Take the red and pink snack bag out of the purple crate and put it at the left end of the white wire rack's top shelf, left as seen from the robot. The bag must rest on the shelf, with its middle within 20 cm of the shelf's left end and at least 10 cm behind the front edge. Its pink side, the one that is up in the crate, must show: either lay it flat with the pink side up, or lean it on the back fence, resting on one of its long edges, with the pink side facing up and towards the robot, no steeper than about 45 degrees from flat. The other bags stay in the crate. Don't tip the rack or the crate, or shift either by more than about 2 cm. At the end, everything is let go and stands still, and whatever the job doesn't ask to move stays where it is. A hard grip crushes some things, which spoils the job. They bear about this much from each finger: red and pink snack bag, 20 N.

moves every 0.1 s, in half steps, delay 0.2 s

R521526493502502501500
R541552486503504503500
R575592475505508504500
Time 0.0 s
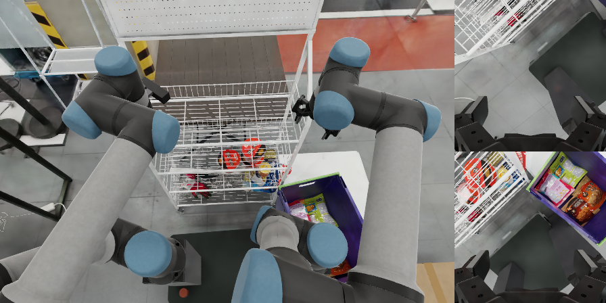C562 R558668359499600499578500437085 L435668354500600499578499438085

R601626465505510505500
R619652458507512506500
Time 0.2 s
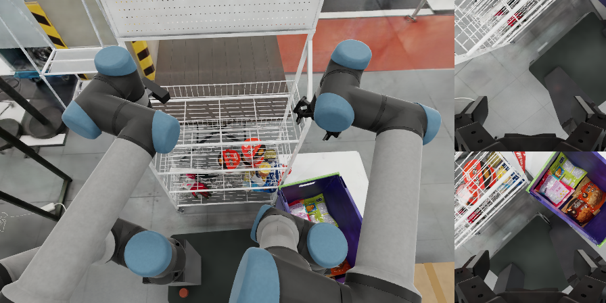C562 R560670359499600500578501437085 L435668354500600499578499438085

R631668453506512508500
R636676450508512508500
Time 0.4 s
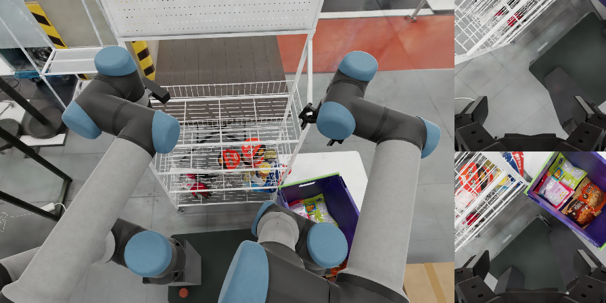C562 R565677357498600501576503435085 L435668354500600499578499438085

R637680446508512508500
R635682446508512508500
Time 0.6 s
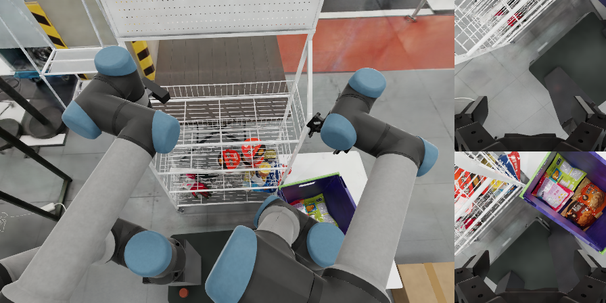C562 R573686355496600503575505434085 L435668354500600499578499438085

R633686447508512508500
R626688448508512508500
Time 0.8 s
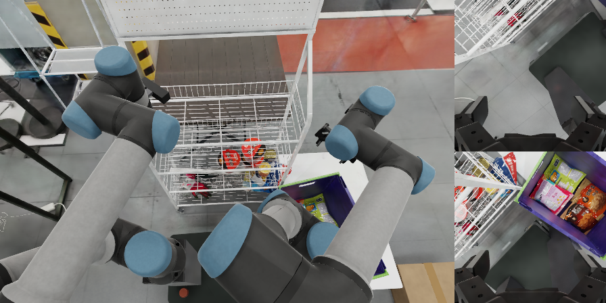C562 R582697352495600505573507432085 L435668354500600499578499438085

R623692447510512509500
R614694446509510511500
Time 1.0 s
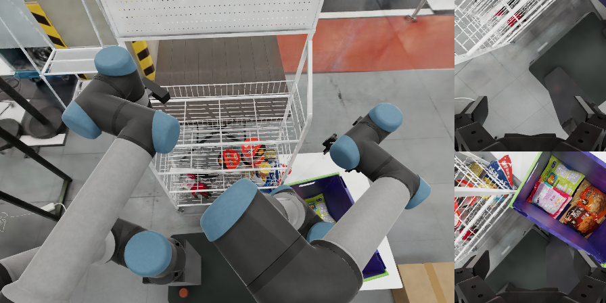C562 R591708349494600507571509430085 L435668354500600499578499438085

R608698447509510511500
R599700448509508511500
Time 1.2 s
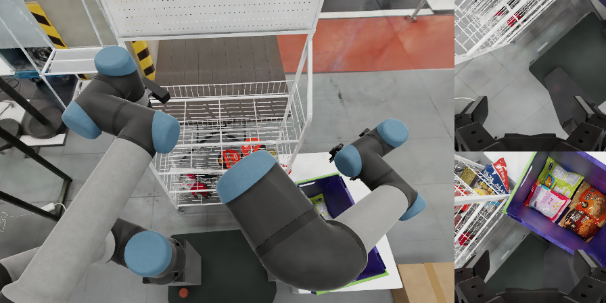C562 R599719347492599509569512429085 L435668354500600499578499438085

R591702448509508511500
R582706450509506511500
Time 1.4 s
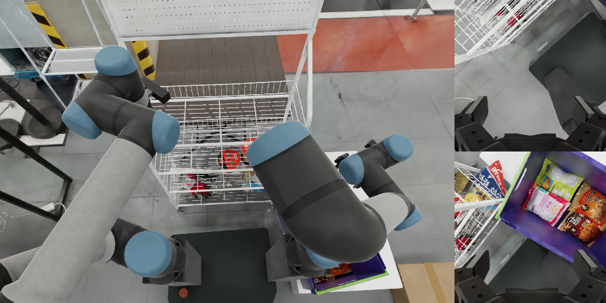C562 R606731344491599511567515428085 L435668354500600499578499438085

R573708452509506511500
R563710453508504510500
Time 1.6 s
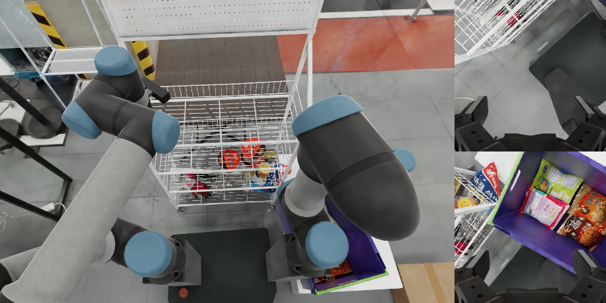C562 R613743341489599513566517427085 L435668354500600499578499438085

R554712455508502510500
R543714456508500510500
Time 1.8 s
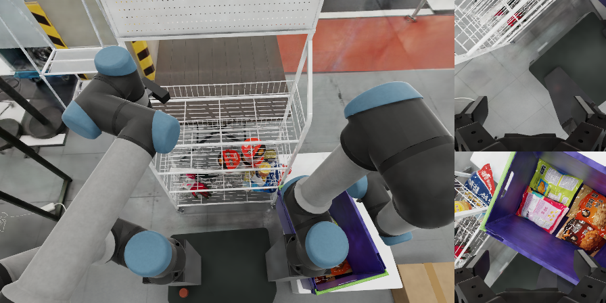C562 R618755338487598515565520426085 L435668354500600499578499438085

R536716458510500509500
R526718459510498509500
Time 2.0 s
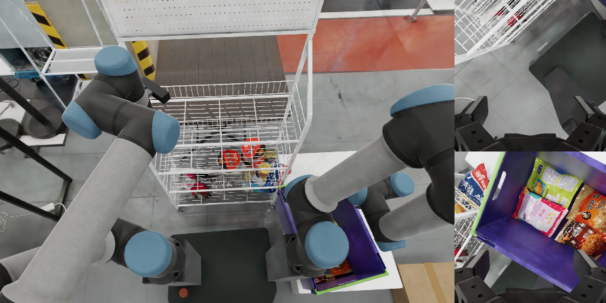C562 R622767336485597517564522426085 L435668354500600499578499438085

R517718461510496509500
R504720464510494509500
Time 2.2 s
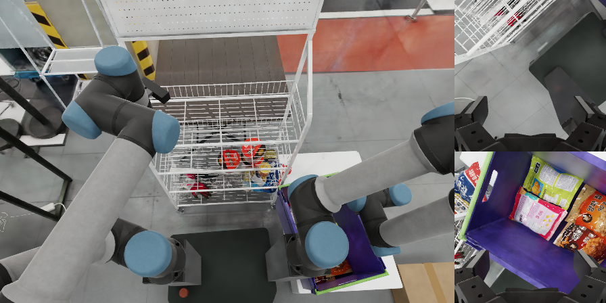C562 R625780333484597518564525427085 L435668354500600499578499438085

R495718465510494509500
R488718468510492509500
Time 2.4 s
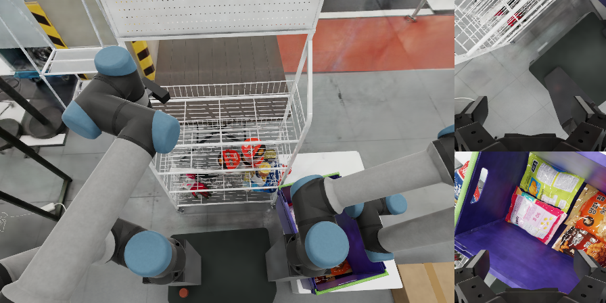C562 R627793331482596520564527428085 L435668354500600499578499438085

R484718469510492509500
R482718468509492511500
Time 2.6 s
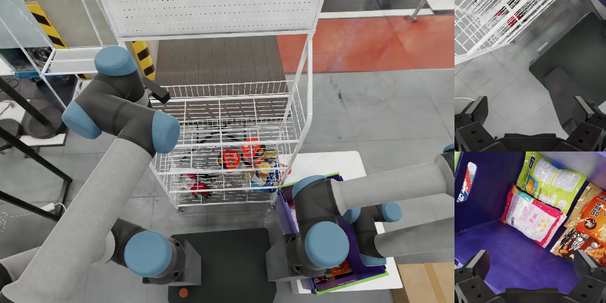C562 R627806329480595522564530429085 L435668354500600499578499438085

R480718468509492511500
R479718469508492510500
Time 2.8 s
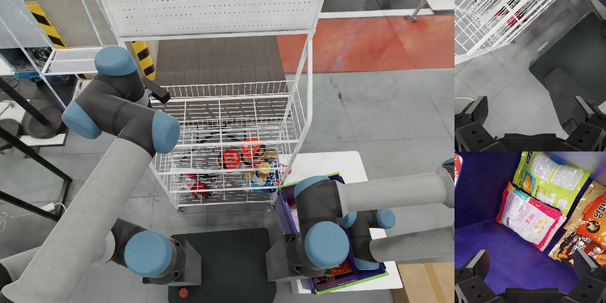C562 R627819327478595524565532431085 L435668354500600499578499438085

R479716469508492508500
R478708475508492508500
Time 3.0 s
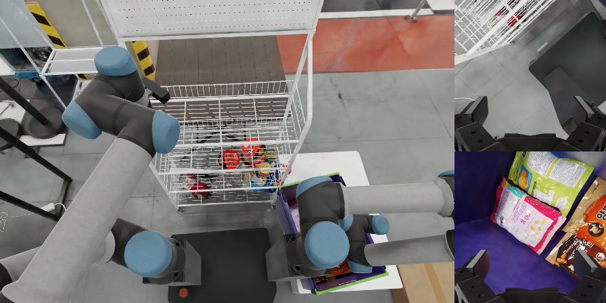C562 R626832325476594525565535433085 L435668354500600499578499438085

R479698480507494506500
R478680488505496505500
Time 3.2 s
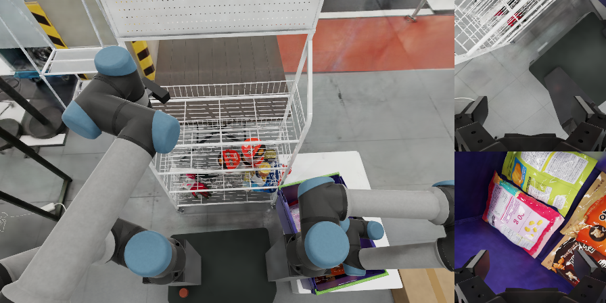C562 R626845323474593526566537435085 L435668354500600499578499438085

R479664494505496505500
R479650500
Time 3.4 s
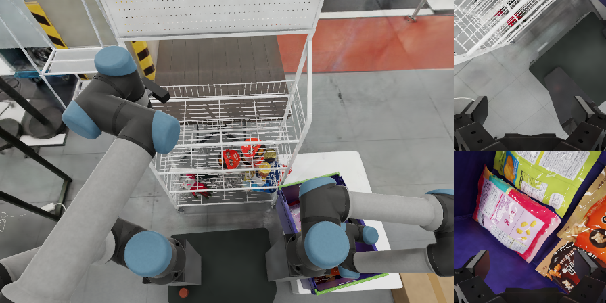C562 R625858322472592527567538436085 L435668354500600499578499438085

R480640505
R484604506
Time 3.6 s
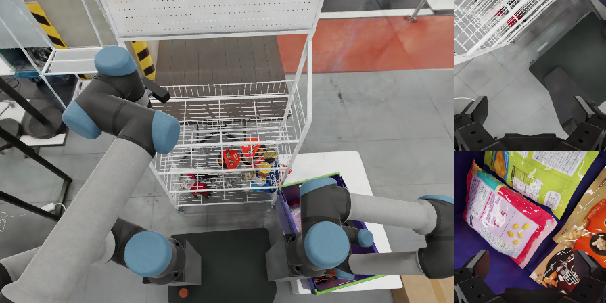C562 R624868321471592527567539437085 L435668354500600499578499438085

R486570505
R489540503
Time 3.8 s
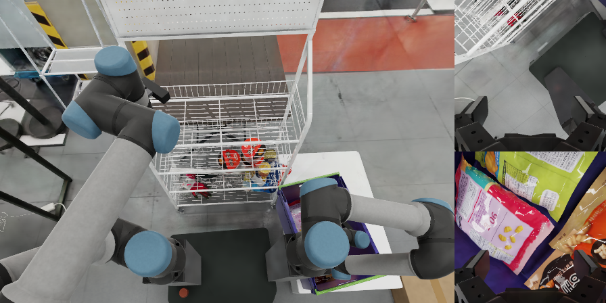C562 R624876321471592528567540438085 L435668354500600499578499438085

R489520503
R489510503
